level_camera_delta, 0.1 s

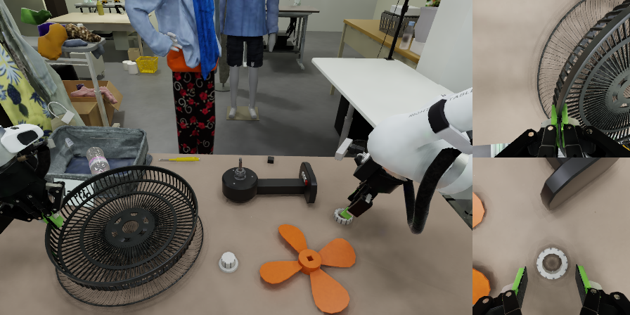R 304 525 555, -31 93 21, 54 -1 84, 66. L -375 462 433, 27 96 7, 93 -28 23, 5. Camera 570, 1 56 83, 100 -2 0

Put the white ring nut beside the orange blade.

R500500500500500500499 L499508502500499500495
